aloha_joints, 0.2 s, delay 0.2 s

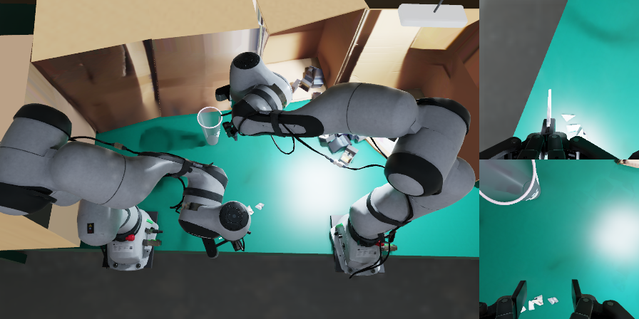R joints 25 -5 30 -128 7 121 25, 274 13 234, -6 0 -100, 44 -90 -3, 56. L joints -85 -18 -15 -158 2 138 145, -44 45 142, 11 3 -99, 91 39 12, 3. Camera -300 29 1284, 42 -1 -91, 2 -100 1
[-1.492, -0.311, -0.268, -2.752, 0.032, 2.408, 2.539, 0.03, 0.434, -0.080, 0.528, -2.227, 0.121, 2.115, 0.436, 0.62]

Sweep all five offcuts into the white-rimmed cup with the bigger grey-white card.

[-1.640, -0.409, -0.243, -2.917, -0.163, 2.522, 2.590, 0.00, 0.322, -0.191, 0.675, -2.490, -0.335, 2.769, 0.958, 0.47]
